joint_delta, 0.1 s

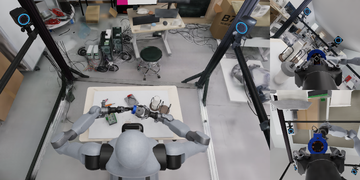R joints -31 43 -39 80 -109 -42 52, 421 -21 232, 17 94 29, -98 18 0, 89. L joints 32 -37 24 -88 -81 21 53, 428 26 241, 8 -100 -3, -69 -8 72, 24. Camera -157 -11 1459, 54 0 -84, -1 -100 0

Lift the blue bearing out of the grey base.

R467528561504459536493501 L499499499499499499501476
